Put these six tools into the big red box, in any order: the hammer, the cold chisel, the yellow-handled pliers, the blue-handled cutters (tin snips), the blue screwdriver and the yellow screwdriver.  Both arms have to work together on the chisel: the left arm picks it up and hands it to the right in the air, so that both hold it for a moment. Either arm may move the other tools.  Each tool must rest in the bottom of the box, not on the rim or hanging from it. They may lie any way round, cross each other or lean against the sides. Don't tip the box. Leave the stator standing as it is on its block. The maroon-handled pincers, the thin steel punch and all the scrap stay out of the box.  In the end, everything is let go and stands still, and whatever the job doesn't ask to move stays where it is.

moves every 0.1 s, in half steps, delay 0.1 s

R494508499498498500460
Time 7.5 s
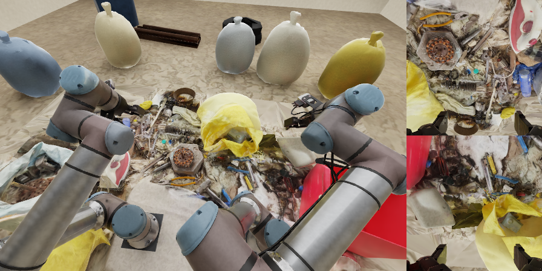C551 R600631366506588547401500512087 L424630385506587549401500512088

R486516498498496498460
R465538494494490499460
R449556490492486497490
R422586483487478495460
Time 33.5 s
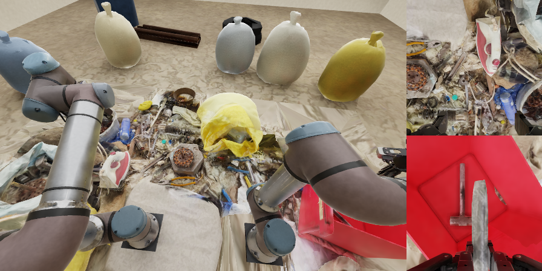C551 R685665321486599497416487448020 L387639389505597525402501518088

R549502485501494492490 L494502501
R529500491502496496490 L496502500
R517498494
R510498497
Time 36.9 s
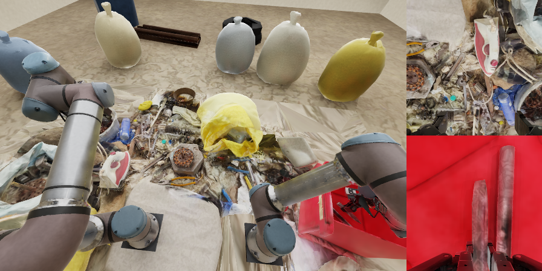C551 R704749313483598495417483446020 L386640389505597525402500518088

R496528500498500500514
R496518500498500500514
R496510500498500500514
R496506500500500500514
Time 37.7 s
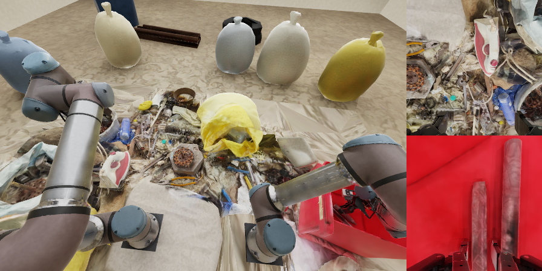C551 R704753313484599495417483446034 L386639389505597525402500518088

hold
R498486500
R498470500
R498424500
R500382500
R500328500500498500511
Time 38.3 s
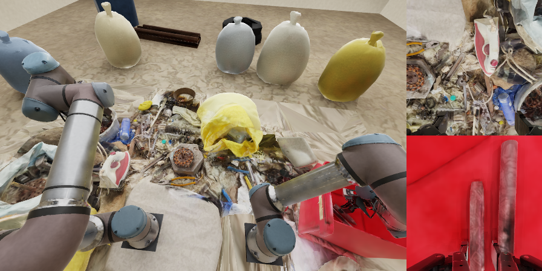C551 R704749313483598495417483446034 L386639389505597525402500518088

R500288500500496500511
R500256500502490498511
R500238500502484498511
R496226502504480498506
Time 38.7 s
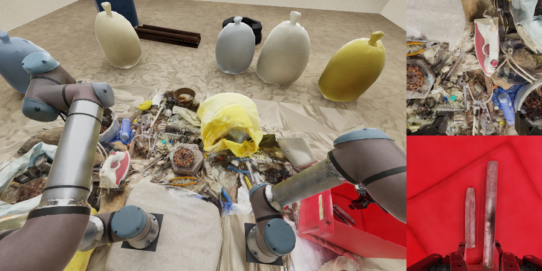C551 R704723313483598495419483444045 L386639389505597525402500518088

R494222503504478496500
R471224509504476496500
R450228518504474496500
R401258533504472496500
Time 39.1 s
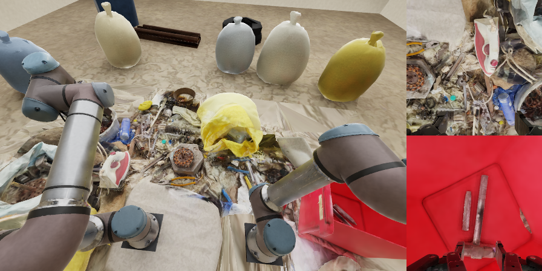C551 R703694314485599495423485438045 L386639389505597525402500518088

R358288548504470496500
R312344563504470496500
R281392575504470496500
R257436581504472498500
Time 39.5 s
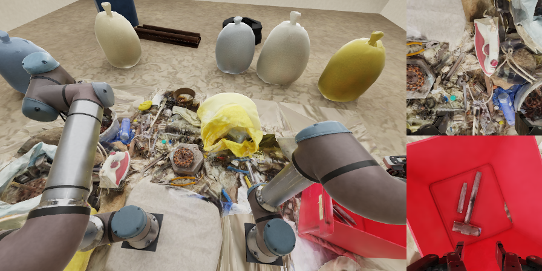C551 R689668319488599494431487429045 L386639389505597525402500518088

R246464585504474498500
R240484585504476498500
R238496583504476498500
R235504582504476498500
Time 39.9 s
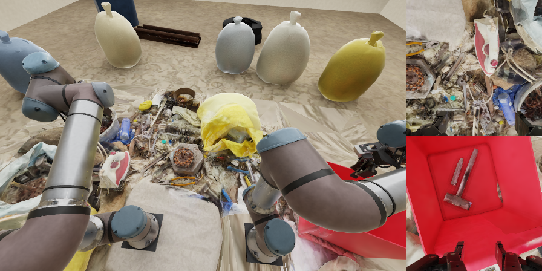C551 R659662330489599494439489421045 L386639389505597525402500518088

R235510580504476498500
R233520574504474498500
R234530568504472498500
R233544560504472498500
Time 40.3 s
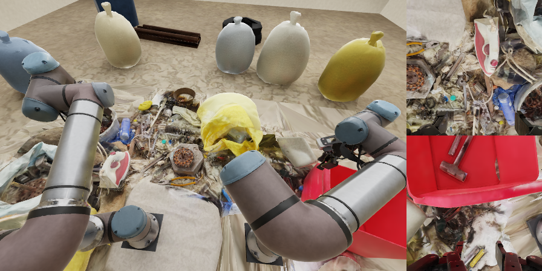C551 R627663340491599495448491415045 L386639389505597525402500518088

R234556552504472498500
R237570545504474496500
R239578539504476498500
R240588533504478498500
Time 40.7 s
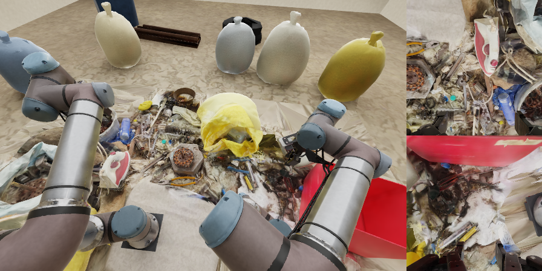C551 R596669347493600495458493410045 L386639389505597525402500518088

R241596527502478498500
R243602522502478498500
R244608518502478498500
R244612516502478498500
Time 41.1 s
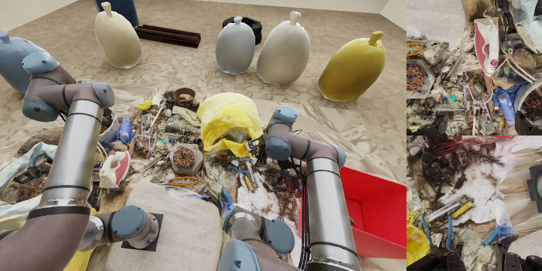C551 R565680352495600496466494406045 L386639389505597525402500518088

R244614514504478498500
R246614512504478498500
R246616512504476498500
R246616512504476498500
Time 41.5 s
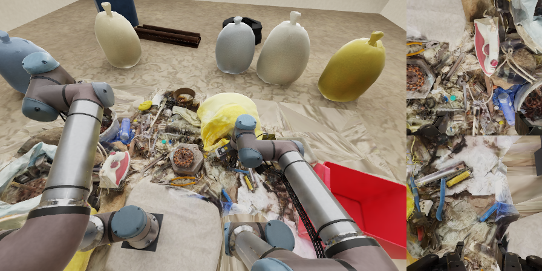C551 R534693355496600497475496403045 L386639389505597525402500518088

R246616512502476498500
R246614514504476498500
R246616514504476498500
R246616514504476498500
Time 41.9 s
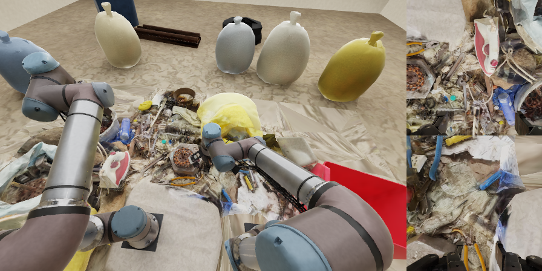C551 R504707357497600497485497401045 L386639389505597525402500518088

R246616516504476498500
R258612515504478498500
R270606513504478498500
R300594512502482498500
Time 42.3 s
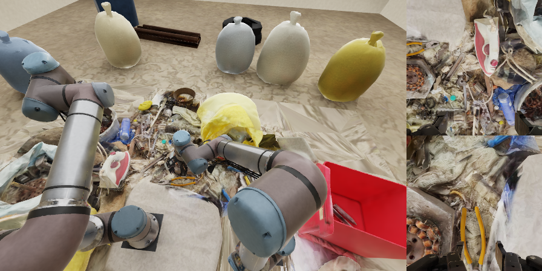C551 R474721359499600499495499400045 L386639389505597525402500518088

R326580509502484498500
R368562507502488498500
R400546505502490498500
R436530505502494500500
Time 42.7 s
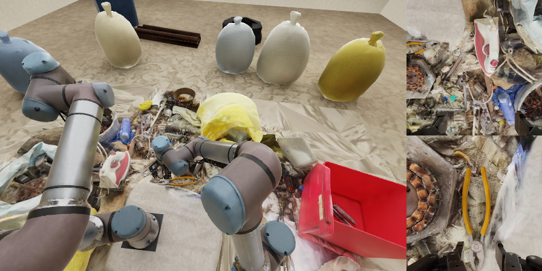C551 R453731361500600499502499400045 L386639389505597525402500518088

R462516502
R480508502
R490504501
R494502501
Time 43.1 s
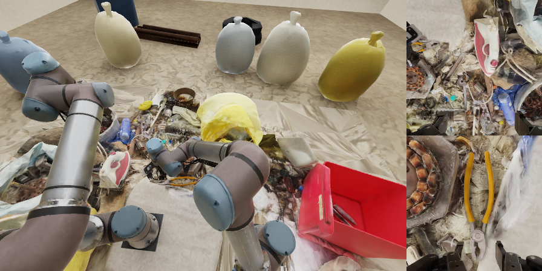C551 R447734361500600500504500400045 L386639389505597525402500518088

hold
hold
hold
hold
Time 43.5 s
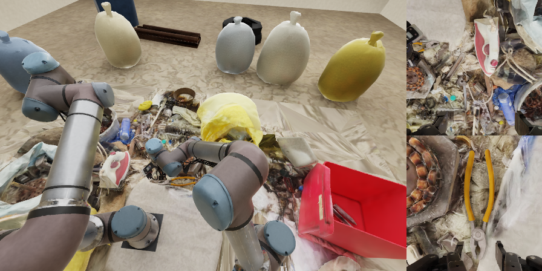C551 R446734361500600500504500400045 L386639389505597525402500518088

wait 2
R502508502494500499500
R502518504490500499500
R503544510480500498500
R502568514470500499500
R501586512470500499500
R501600506474500499500
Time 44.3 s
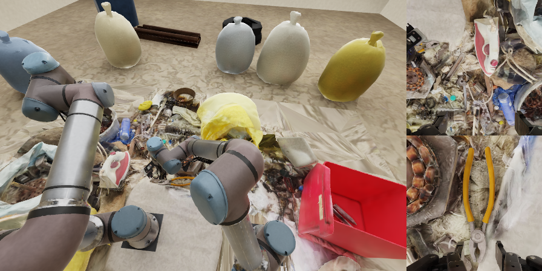C551 R446738362500600493504493400045 L386639389505597525402500518088

R502594500482500500500
R502584496488500499500
R501570494494500501500
R501560494
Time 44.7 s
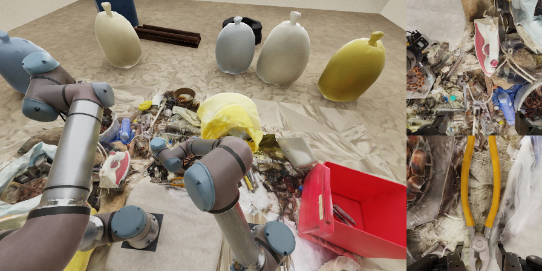C551 R446750362501599484504484401045 L386639389505597525402500518088

R501548494
R503540492
R501530494
R501524494
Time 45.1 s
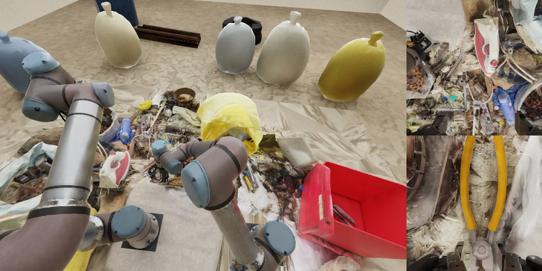C551 R446756362500599484504484401045 L386639389505597525402500518088

R502516496
R502512496
R502506496500500498460
R502504496500500498460
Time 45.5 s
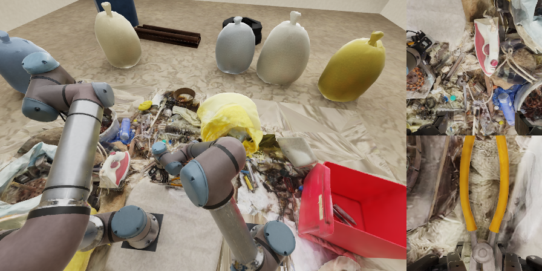C551 R446757362500599484504484401045 L386639389505597525402500518088

R502502496500500500460
hold
R502502498500500500463
R502502500500500500470
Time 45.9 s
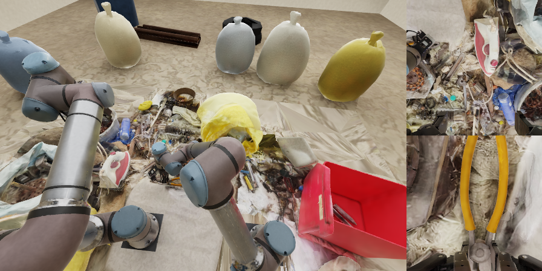C551 R446758361501599484504484401031 L386639389505597525402500518088

R502502500498500500470
R502502500498500500470
R502492498
R502482498
R502458498
R500434500
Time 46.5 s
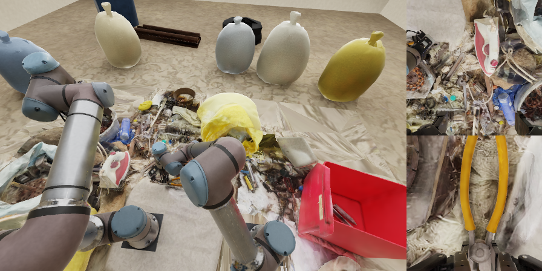C551 R446757361501599483504483402031 L386639389505597525402500518088

R500394502
R502364502502500500471
R522332500500500500476
R540308498500500500481
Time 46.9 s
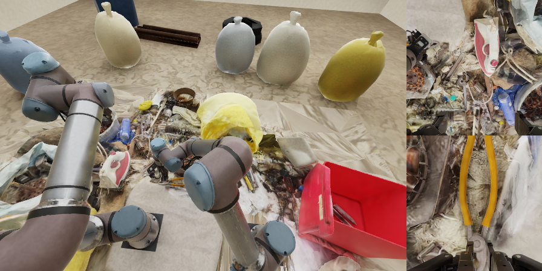C551 R447744361501599483504483402014 L386639389505597525402500518088

R576304496500506500486
R606308492500510502491
R643332486500516502500
R671354481498520502500
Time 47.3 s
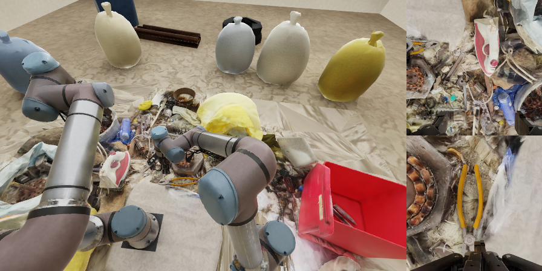C551 R454724361500599483502483401000 L386639389505597525402500518088

R691380479498524502500
R705398477498524502500
R713410476498524502500
R715416476498524502500
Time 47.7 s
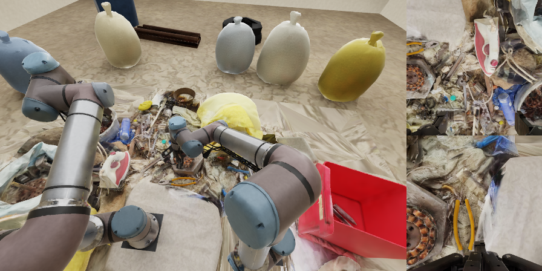C551 R476707359498598483493483402000 L386639389505597525402500518088

R717420476498524502500
R719422476498524500500
R719422476498524500500
R718422474498524500500
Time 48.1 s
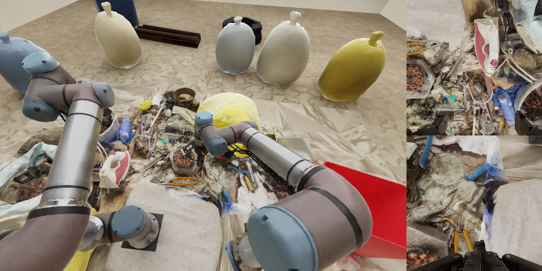C551 R502697357495598482484482403000 L386639389505597525402500518088

R718422474498524502500
R718424474498524502500
R718424474498524502500
R718424474498524502500
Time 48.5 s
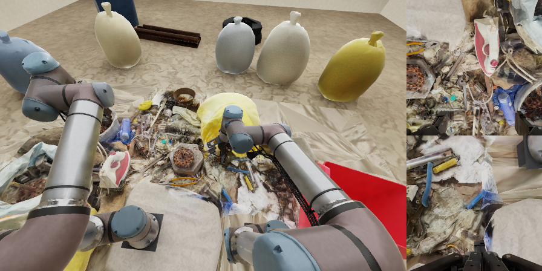C551 R529688355493598482474481405000 L386639389505597525402500518088

R718424472498522502500
R716424472498522502500
R718424470500522502500
R718426466500522500500
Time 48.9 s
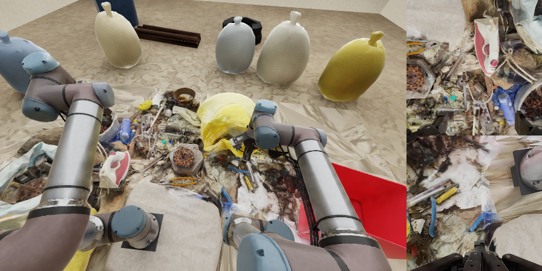C551 R555679352490598482465480408000 L386639389505597525402500518088

R719428460500522500500
R718432456498522500500
R718438448498524502500
R719442442498524502500
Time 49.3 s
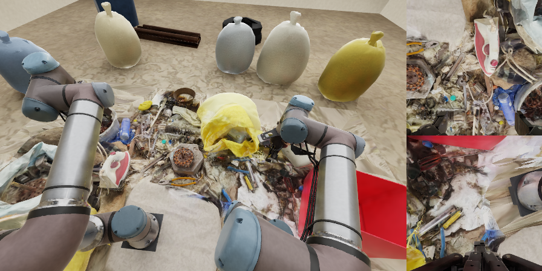C551 R585669348488598483456480413000 L386639389505597525402500518088

R718450430498526502500
R717458422498528502500
R713468408498528502500
R708476398498528502500
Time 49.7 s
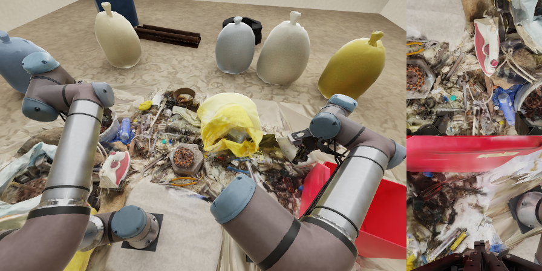C551 R611663340486598484447479418000 L386639389505597525402500518088

R705486391498526502500
R705492385498526502500
R700500383498524502500
R696506384498524502500
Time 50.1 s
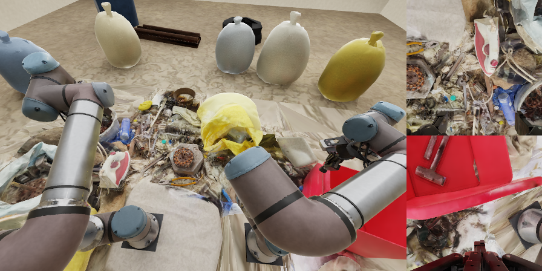C551 R633662329483597485439478424000 L386639389505597525402500518088

R679510390498522502500
R666512397498520502500
R639514412500516500500
R618514425500514500500
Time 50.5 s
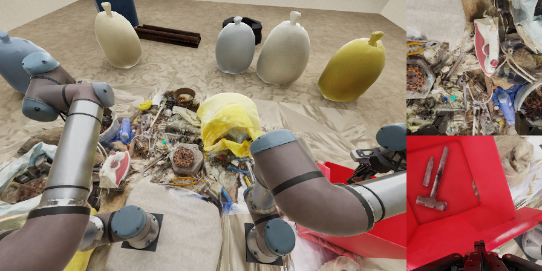C551 R655662316481597486432477430000 L386639389505597525402500518088

R588512442500510500500
R566510457500508500500
R541506471
R524504483
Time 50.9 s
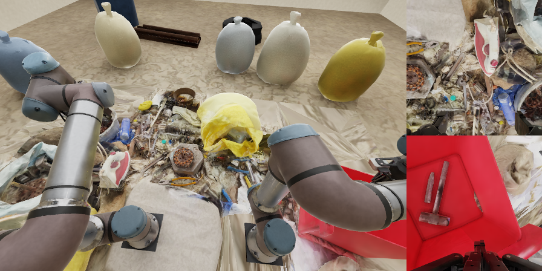C551 R667664309480597487429477434000 L386639389505597525402500518088

R513502491
R508500495
R504500498
hold
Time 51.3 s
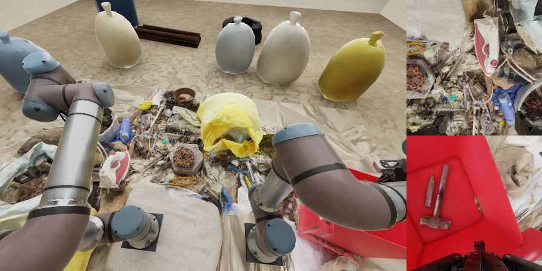C551 R670664307480597487428477434000 L386639389505597525402500518088

hold
hold
hold
R489498507500498500522
R479496512500498500522
